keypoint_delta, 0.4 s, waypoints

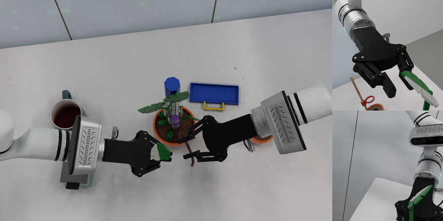R 40 782 220, -89 40 -21, -33 -25 91, 24. L 2 832 216, 91 41 1, -13 32 -94, 6. Camera 1030, 0 94 35, 100 0 0

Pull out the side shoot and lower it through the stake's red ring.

R493493499505503488498499494 L500500499501498507499502497
